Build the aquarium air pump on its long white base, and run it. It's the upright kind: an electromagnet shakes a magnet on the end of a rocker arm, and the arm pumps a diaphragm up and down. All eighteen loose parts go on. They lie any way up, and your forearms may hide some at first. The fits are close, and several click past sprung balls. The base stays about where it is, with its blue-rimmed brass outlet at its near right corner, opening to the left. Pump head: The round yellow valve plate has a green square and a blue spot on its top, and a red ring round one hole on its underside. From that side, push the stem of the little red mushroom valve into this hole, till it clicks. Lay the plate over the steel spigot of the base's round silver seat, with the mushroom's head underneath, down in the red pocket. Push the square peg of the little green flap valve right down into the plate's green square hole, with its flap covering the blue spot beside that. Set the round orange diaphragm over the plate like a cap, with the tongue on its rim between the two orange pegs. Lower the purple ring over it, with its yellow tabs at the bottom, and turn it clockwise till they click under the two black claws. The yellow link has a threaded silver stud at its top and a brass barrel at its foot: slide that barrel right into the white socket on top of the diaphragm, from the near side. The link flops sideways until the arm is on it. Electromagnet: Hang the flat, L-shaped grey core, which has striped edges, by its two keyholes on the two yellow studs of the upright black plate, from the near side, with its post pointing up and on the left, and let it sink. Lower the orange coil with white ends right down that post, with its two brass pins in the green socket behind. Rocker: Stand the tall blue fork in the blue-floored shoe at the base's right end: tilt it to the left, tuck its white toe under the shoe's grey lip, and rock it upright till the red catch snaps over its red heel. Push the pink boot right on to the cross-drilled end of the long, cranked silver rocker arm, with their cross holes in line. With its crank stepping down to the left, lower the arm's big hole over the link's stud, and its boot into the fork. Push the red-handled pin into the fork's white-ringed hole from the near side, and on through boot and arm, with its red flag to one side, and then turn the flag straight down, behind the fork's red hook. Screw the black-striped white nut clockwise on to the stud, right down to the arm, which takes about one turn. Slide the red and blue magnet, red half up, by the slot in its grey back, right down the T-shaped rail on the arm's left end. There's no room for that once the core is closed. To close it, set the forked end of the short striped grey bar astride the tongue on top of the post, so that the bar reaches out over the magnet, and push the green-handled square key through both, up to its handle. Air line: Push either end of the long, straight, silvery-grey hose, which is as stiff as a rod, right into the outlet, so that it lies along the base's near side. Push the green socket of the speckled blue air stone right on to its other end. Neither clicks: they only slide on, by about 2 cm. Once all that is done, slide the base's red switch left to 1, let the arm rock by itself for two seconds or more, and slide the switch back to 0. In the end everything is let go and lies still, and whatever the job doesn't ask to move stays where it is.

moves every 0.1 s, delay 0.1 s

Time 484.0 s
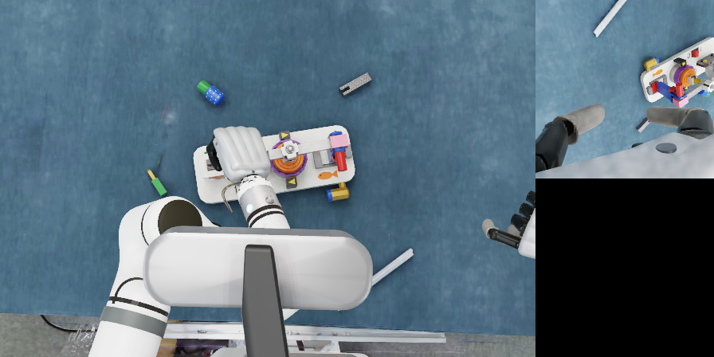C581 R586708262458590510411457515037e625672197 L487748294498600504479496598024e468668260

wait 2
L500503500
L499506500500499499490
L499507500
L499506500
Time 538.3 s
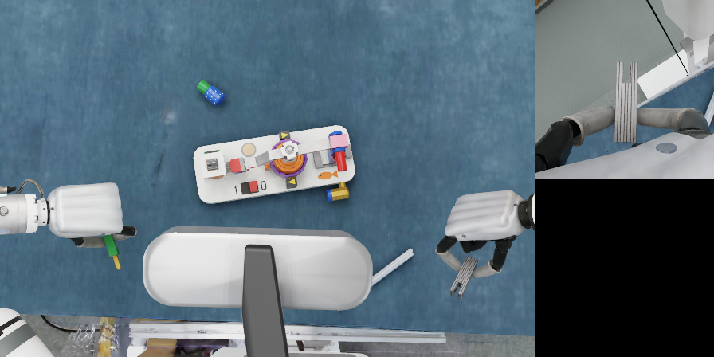C581 R577721246494556417417543536017e624642219 L433733260513587452597499526012e412647248

R500499494495500494490 L492476508
R499498494494500492490 L496490504
R498497493491501487490
R497498495492500485490
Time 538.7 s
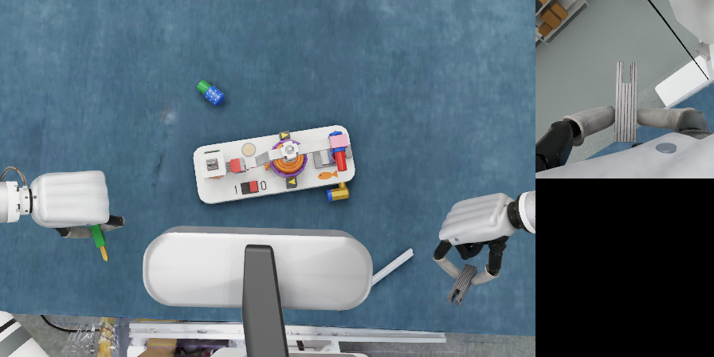C581 R575719243499545411425559530017e620638224 L431725263513587453597499525012e412643248

R499499496493501484490
R499500500495502483490
R499500502497502482490
R498501506499502482490
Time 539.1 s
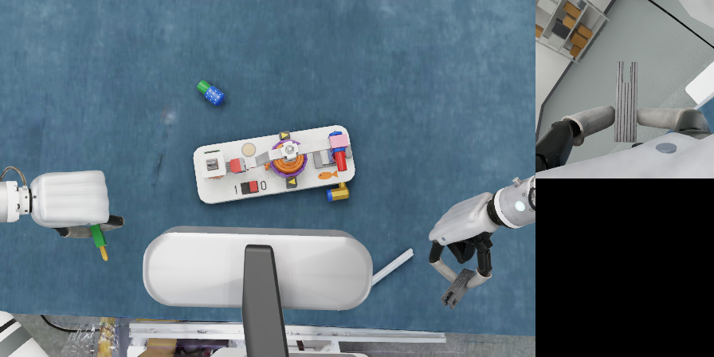C581 R574719242504536407440575527017e615633231 L431725263513587453597499525012e412643248

R498501509501503482490
R496501514504503483490
R495500516506503484490
R492500520508504485490
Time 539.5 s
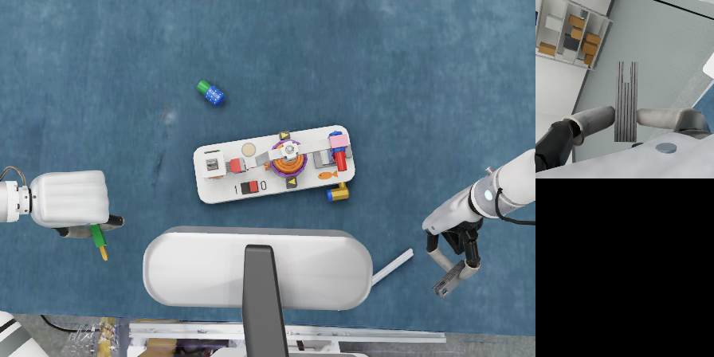C581 R572719247507537407465588532017e605627239 L431725263513587453597499525012e412643248

R491500522510504486490
R487501526512504488490
R485501527513504489490
R481501528514504491490
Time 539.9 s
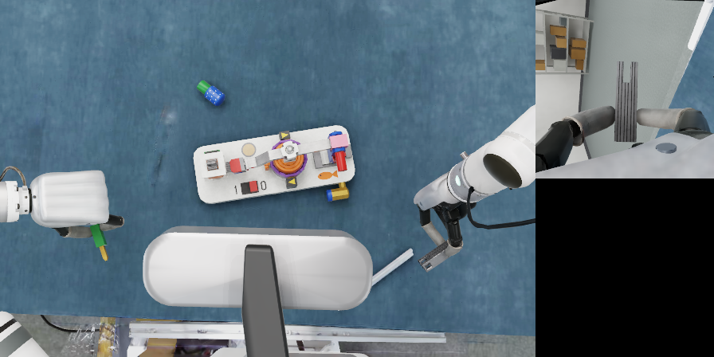C581 R568719256506547412483587546017e597622243 L431725263513587453597499525012e411643248

R479501528514504493490 Le497498496
R487501518509501496490e488499506 Le496497496
R486501517509501498490e490500505
R480501521512503498490
